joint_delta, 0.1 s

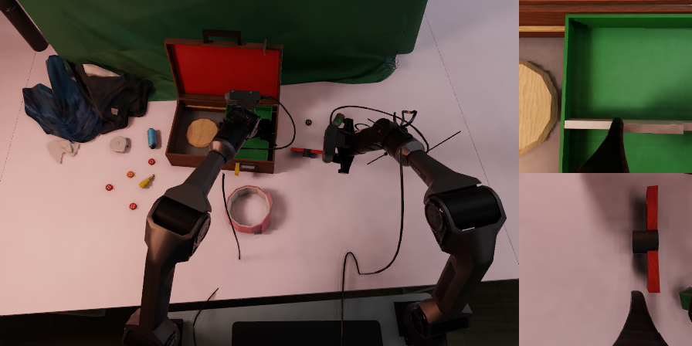R joints 9 115 -76 38 36 -102, 445 -151 59, 34 40 -85, 94 -19 29, 39. L joints -25 130 -113 12 52 -23, 509 68 87, 45 -6 -89, -15 -99 -1, 65. Camera -2 56 903, 42 -1 -91, -7 -100 -2

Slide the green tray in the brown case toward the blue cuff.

R500500500500500500501 L485511482498500496501
